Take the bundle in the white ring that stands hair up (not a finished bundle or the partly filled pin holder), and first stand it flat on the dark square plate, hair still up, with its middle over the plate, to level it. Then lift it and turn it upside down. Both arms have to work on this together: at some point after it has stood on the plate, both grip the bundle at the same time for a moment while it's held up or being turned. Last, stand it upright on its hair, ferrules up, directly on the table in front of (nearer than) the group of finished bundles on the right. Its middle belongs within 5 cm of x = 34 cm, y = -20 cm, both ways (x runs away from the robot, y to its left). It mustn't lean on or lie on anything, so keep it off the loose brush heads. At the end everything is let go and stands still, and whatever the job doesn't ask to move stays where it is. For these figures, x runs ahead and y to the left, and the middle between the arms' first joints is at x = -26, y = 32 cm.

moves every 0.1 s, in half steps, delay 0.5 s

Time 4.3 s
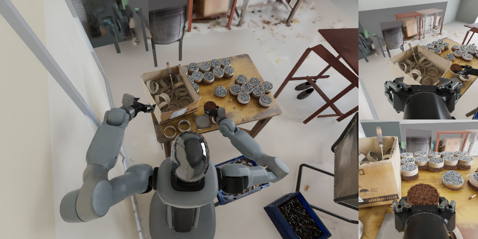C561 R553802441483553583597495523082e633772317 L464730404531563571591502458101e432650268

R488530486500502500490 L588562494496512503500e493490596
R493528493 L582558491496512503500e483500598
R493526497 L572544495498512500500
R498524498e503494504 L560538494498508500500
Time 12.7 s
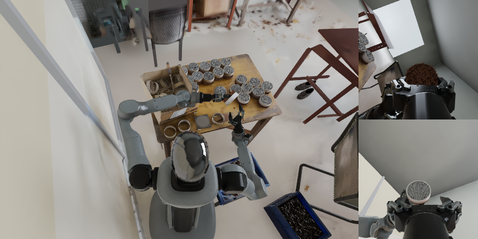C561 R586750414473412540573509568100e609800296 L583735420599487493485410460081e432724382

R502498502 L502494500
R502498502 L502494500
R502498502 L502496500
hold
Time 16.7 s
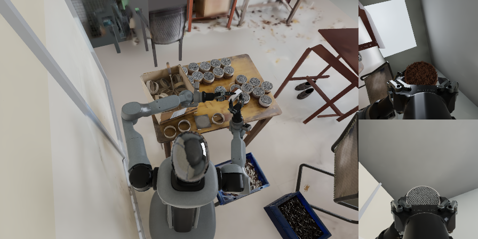C561 R582727420478410537573510567088e592808304 L585732419598481492479409463100e434730383

L476504502
L452508502
R514498498 L423510500
R530496497e494502501 L410508494
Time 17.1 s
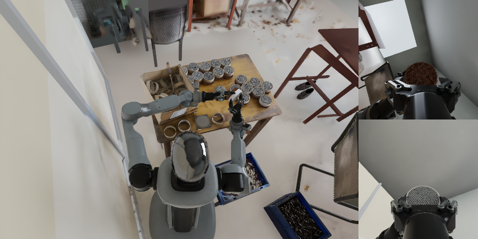C561 R582727420478410537573510567088e592808304 L585732420598481492479409463101e433730382

R551502502493502495490e509498492 L413502488
R562510506489504492490 L423496484
R561534517477506483490 L438492480
R557554525466508477490 L447494484
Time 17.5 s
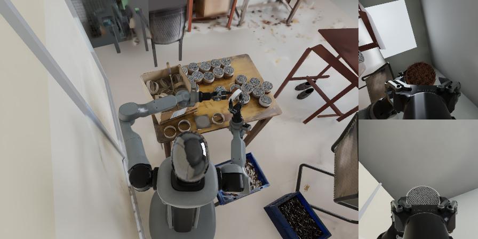C561 R582727420478410536573509568088e592808304 L576733420598481493480410463101e427730380

R553568528459508472490 L459494484
R553568526459508470490 L464494488
R553568528458508468490 L480496491
R555568528459508470490 L493498497
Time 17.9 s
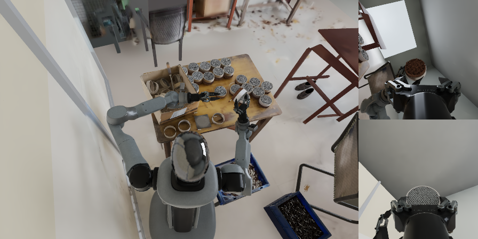C561 R592728421473414544574510566088e598805301 L560733419598481493480409463101e415729374

R555570528459508470490
R557572527457510470490
R557570527456510468490
R555566526459508470490
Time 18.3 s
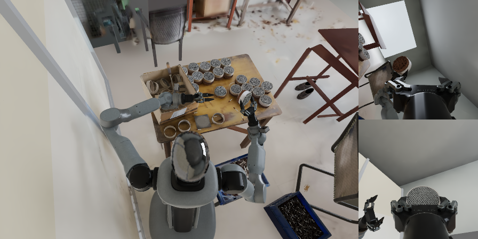C561 R602742428460438568580513559088e613796290 L553732417598481493480409463101e409728371

R555566526459506470490e549436500
R559570525459508470490e546436509
R561566527461508470490
R557566527459508470490
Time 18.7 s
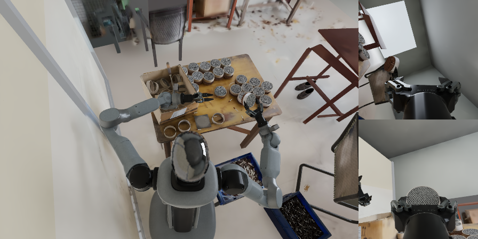C561 R611756434455467583585512551088e624785285 L553732417598481493480409463101e408728370

R557568527459508470490 Le502490502
R557564527460508468490 Le502490502
R555572528463508471490
R547576529466506475490
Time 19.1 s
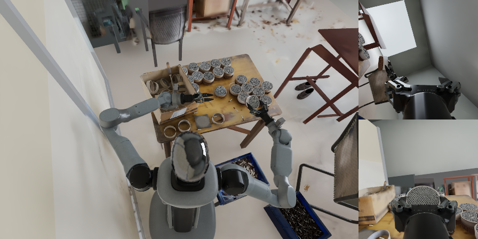C561 R622772441456508590590507543088e636769286 L553732416598481493480409463101e408727370

R532576523477504483490
R518562521491504491490
R505558515
R502550510
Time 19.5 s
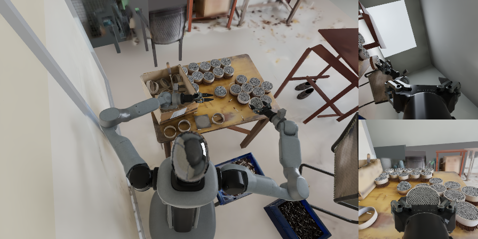C561 R631786446465538585592501538088e643756292 L553732416598481492480409463101e408727370

R505536507
R507530505
R505524503
R504522501
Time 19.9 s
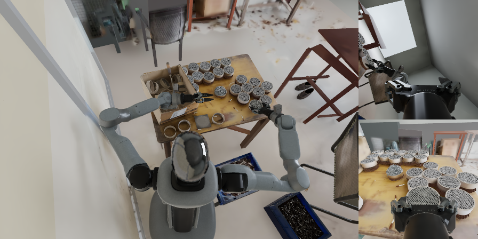C561 R635801450471553579593497536088e644753301 L553732416598481493480409463101e408727370

R504512499
R504504499
R504500501
R504500501
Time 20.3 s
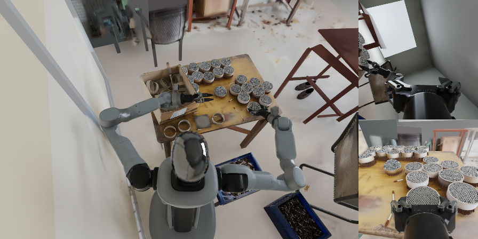C561 R635809451472554579593497536088e643758302 L553732416598481493480409463101e409726370

R504500499
hold
hold
hold
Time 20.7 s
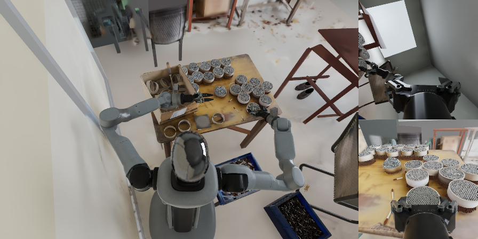C561 R636811451472553580593497536088e642759303 L553732416598481493480409463101e409726370

hold
R502500500502500500514
R502500500502500500514
R500500500500500500512
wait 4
R506490487
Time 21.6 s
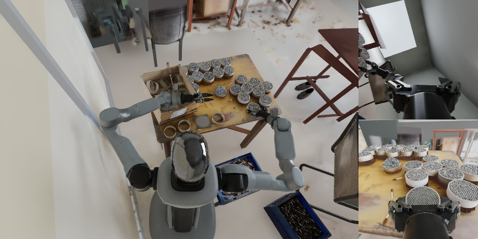C561 R636811451472553580593496536100e642759302 L553732416598481493480409463101e409726370

R512478472
R519466454506500501500
R521460440511500504500
R525468429515500506500
R526468425519498505500
R521476432517500507500
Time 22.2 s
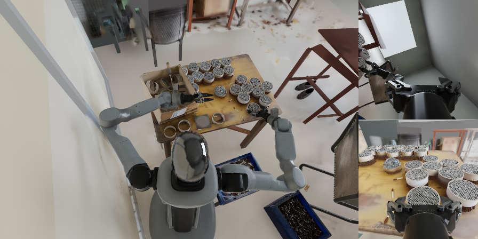C561 R637809450471553580593497536100e643757300 L553732416598481493480409463101e409726370

R521478444515502508500
R509484470509500505500
R505496491
hold
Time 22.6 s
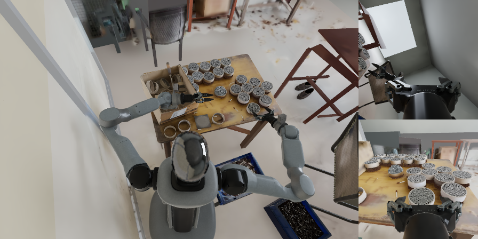C561 R642799437469541586593496536100e644750287 L553732416598481493480409463101e409726370

hold
hold
hold
hold
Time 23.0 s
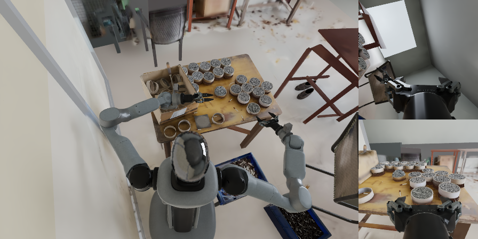C561 R645796429468534588594497535100e641755278 L553732416598481493480409463101e409726370

hold
hold
hold
hold
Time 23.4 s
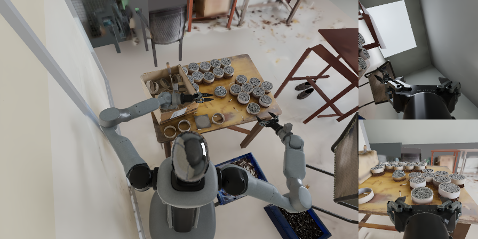C561 R644796430468534588594497535100e641755278 L553732416598481493480409463101e409726370

hold
hold
hold
hold
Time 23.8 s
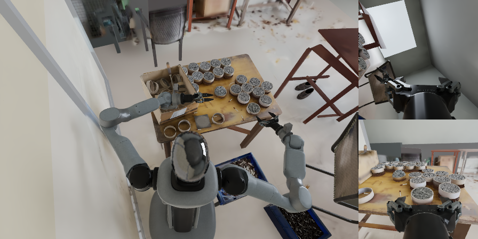C561 R644796429468534588594497535100e641755278 L553732416598481493480409463101e409726370

done
